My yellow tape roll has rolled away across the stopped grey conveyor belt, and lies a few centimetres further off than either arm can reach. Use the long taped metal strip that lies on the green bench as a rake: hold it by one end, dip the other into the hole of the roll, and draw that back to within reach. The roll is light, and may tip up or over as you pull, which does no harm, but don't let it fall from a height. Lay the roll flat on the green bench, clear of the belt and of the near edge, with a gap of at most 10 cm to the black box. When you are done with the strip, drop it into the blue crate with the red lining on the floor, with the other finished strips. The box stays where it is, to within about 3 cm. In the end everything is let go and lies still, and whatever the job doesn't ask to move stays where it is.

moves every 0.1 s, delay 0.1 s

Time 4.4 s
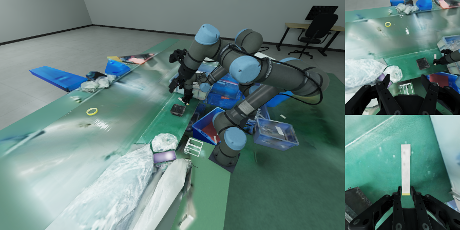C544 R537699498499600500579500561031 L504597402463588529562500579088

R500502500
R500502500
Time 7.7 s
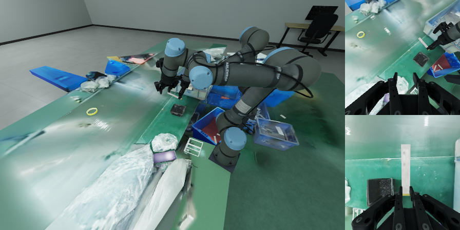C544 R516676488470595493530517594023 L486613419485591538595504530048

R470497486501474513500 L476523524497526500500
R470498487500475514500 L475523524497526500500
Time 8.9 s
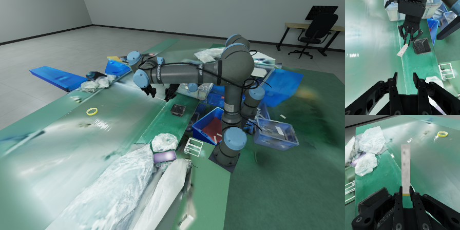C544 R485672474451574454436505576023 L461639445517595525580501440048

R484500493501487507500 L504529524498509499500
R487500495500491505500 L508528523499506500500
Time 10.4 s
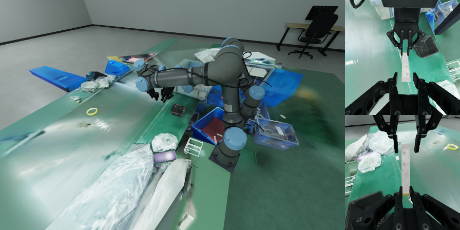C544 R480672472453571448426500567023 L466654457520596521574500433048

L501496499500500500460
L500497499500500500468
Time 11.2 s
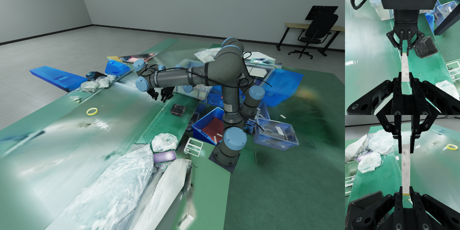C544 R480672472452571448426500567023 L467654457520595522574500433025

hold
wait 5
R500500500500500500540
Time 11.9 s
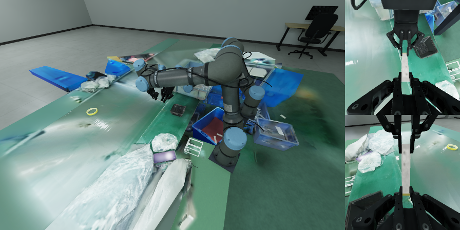C544 R480672472452571448426500567023 L467654457520595522574500433025

R500500500500500500540
R503492504500500500540 L493494496499501501490
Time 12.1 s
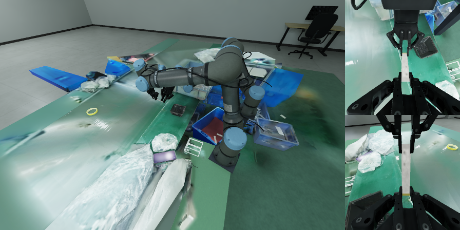C544 R480672472452571448426500567038 L466653457520595522574500433025

R506484507500500500540 L487490492499501502490
R512467514500500501536 L471483487498504506490
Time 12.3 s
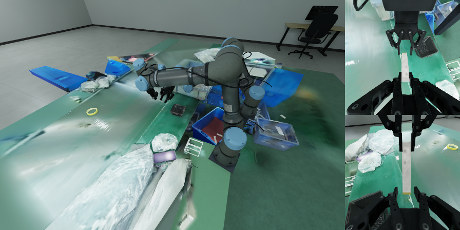C544 R481670472453571448426500567064 L464651456519596521574501432025

R516456518500500501523 L460482485498506509490
R523443524500501500511 L445487492496512516490
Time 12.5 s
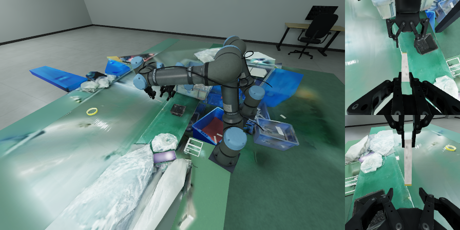C544 R483663475452571448426500567087 L458647453514597520571504430025

R528438527 L438495500495515521490
R537438530500505499500 L435502508494518525490
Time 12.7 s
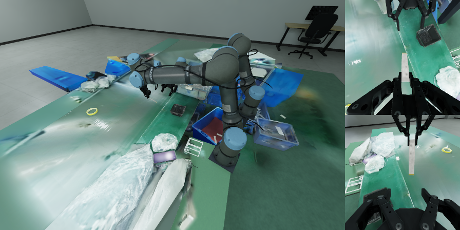C544 R488653480453571448426500568087 L446645453503599517564511424025

R543443532500508499500 L436503509493519525490
R552452532500515497500 L438505510493519525490
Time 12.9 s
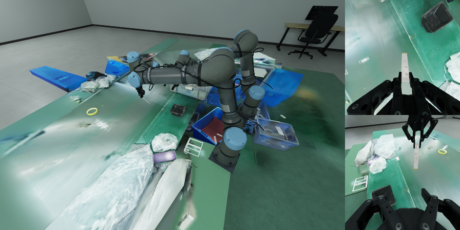C544 R495642485451571450429501571087 L435645454489598513552517417025

R557458533500517496500 L438504510493519526490
R563468532501522495500 L437505510494518526490
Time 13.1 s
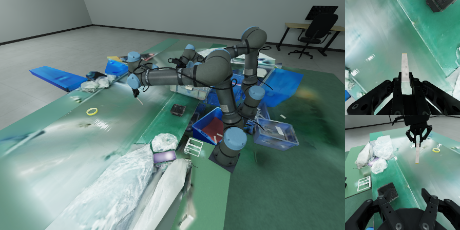C544 R505635491448573455437503578087 L423645456474596512539521410025

R565472532501523495500 L436506509494518526490
R567476531501526494500 L433509507494518525490
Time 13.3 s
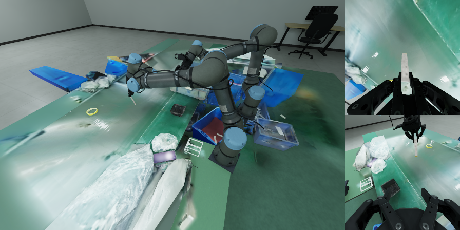C544 R517630496445575464449504586087 L411646458460591512525523406025

R567476532500526494500 L431509505493519525490
R568477532500526494500 L427512501493519525490
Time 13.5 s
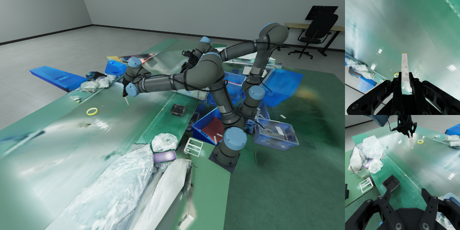C544 R529626502443577473464506593087 L399646459447584514510523403025

R568477532501526494500 L426514500493518525490
R568476531501526494500 L424516498494518525490
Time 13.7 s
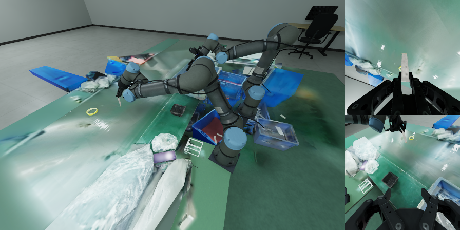C544 R541622508442580482479507598087 L386648459436575518495519402025

R568477531501527494500 L424517497494518525490
R568477531500526494500 L424519497494517524490
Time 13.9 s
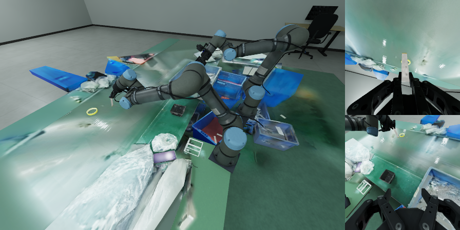C544 R553618513443582492496507600087 L372650459427564523481514403025

R568478531500526494500 L426520499494516522490
R568478531501526494500 L435521504496512516490
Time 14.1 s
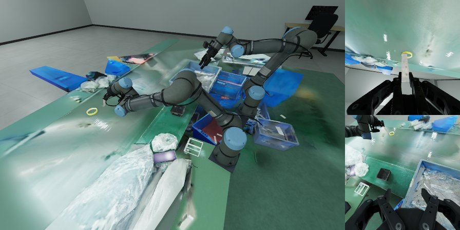C544 R565614518446584501512507599087 L358652459421554529470506405025

R569478531501526494500 L444521507497508511490
R568477531501525494500 L456520510499504505490
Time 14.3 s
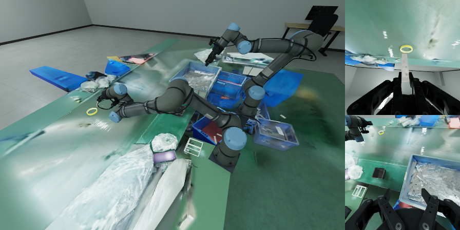C544 R578611524451586510529505596087 L347655460418547533464502407025

R567476531500525495500 L462519510499503503490
R560479527501522496500 L471517509
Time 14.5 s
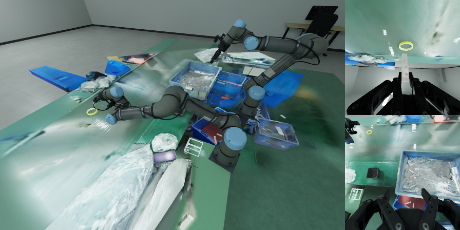C544 R590607529456588517543504590087 L340657462418545534462501408025

R553482523501519496500 L476516509
R537487516501512497500 L484513506
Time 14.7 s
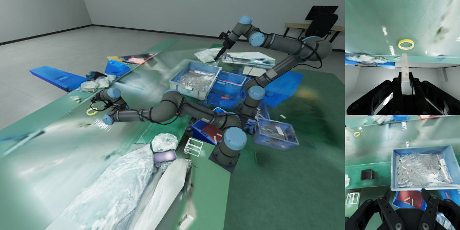C544 R599604533461589523554502584087 L336659463418545535461500408025

R527490512500509498500 L489511505
R513495506500504500500 L496509503
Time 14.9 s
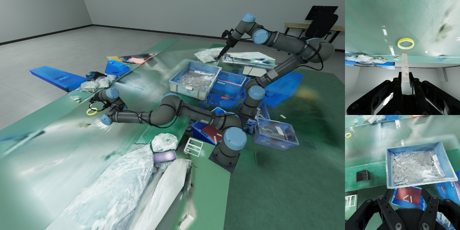C544 R605602536464590525559501581087 L333660464418545535461500408025

R506497503 L499507503
L501506502
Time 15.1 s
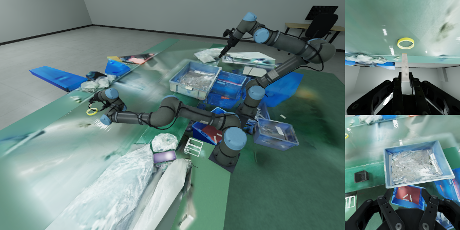C544 R606601536464590526560501580087 L333660464418545535461500408025

L501505502
L501505501
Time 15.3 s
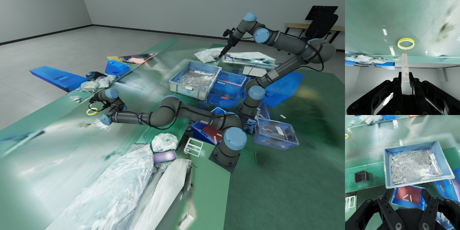C544 R606601536464590526560501580087 L333660464418545535461500408025

L501506501
L501505501
hold
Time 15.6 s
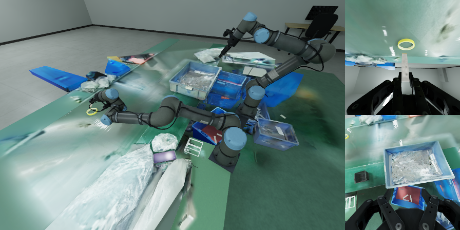C544 R606601536464590526560501580087 L333661464418545535461500408025

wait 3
L500508498499499499490
L499514495499499497490
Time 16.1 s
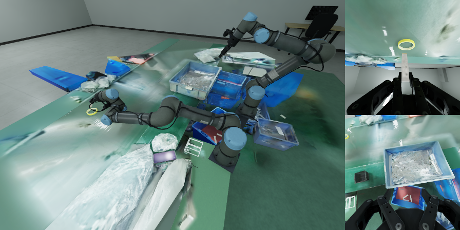C544 R606601536464590526560501580087 L333662464418546535461500408025

L499521494498499497490
L499523494499500497490
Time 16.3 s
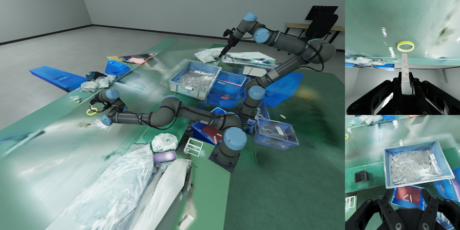C544 R606601536464590526560501580087 L333665464419548534462500408025

L500521495
L501519496
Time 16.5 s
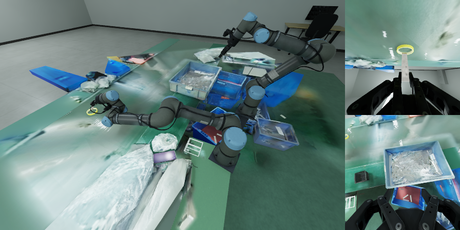C544 R606601536464590526560501580087 L333669463419549533462500408025

L504511497
L506505497
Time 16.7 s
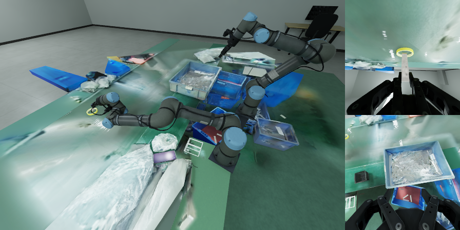C544 R606601536464590526560501580087 L333673463419549533462500408025

L509499497
L509494497
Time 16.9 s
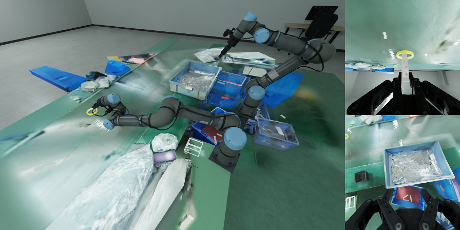C544 R606601536464590526560501580087 L335674462420549533462500408025

L511494497
L511494497500500500490
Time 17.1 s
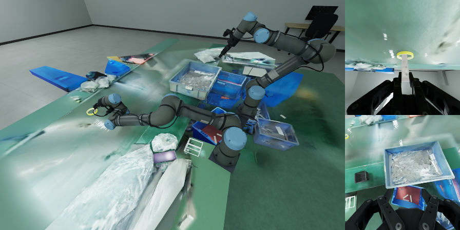C544 R606601536464590526560501580087 L337674462420550533462500408025

L517493496499500498490
L521493495
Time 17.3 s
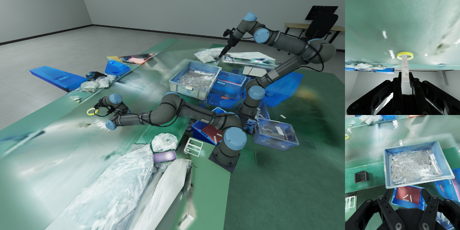C544 R606601536464590526560501580087 L339674461420550533462500408025

L531492493498499496490
L537491493498499496490
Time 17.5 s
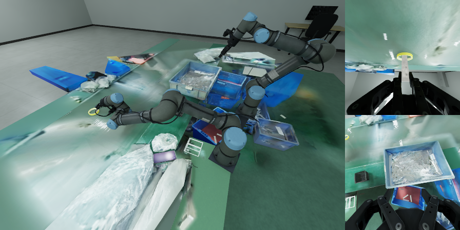C544 R606601536464590526560501580087 L344674460421552532462500407025

L548490492497499494490
L552490491497499494490
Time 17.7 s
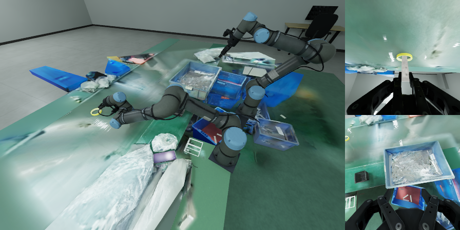C544 R606601536464590526560501580087 L352673458423556531463500407025

L557490490497499493490
L557490489497499493490
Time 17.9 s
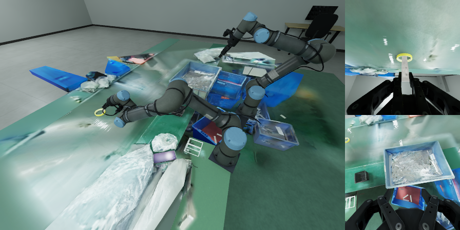C544 R606601536464590526560501580087 L362672457426560529464500407025

L558491489497499492490
L558491489497499492490
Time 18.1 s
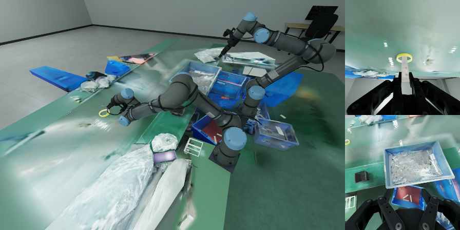C544 R606601536464590526560501580087 L373671454429564527464500407025

L558492490497499492490
L558492490497500492490
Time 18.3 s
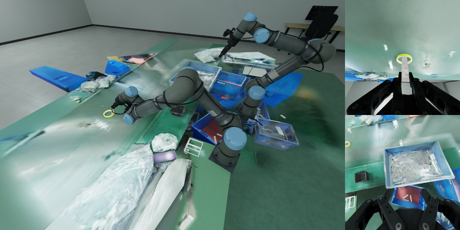C544 R606601536464590526560501580087 L384671453432569526465500406025

L558492490497499491490
L559492489497499491490
